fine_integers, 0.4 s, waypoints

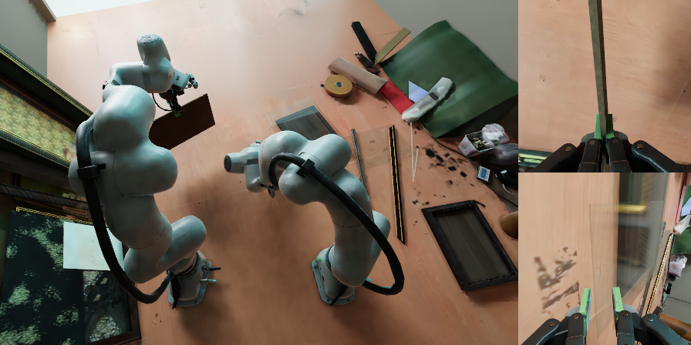R 478 -107 48, 36 -73 -58, 29 -51 81, 29. L 569 362 305, 0 0 -100, -83 -56 0, 6. Camera -187 40 1168, 48 -2 -88, -1 -100 2
47812,-10683,4838,21359,5418,2304,2912,56917,36194,30520,-27698,14759,-43,623

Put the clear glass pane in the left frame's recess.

49268,-11255,2104,21510,5429,2649,2945,56916,36192,30529,-27652,14798,-43,4
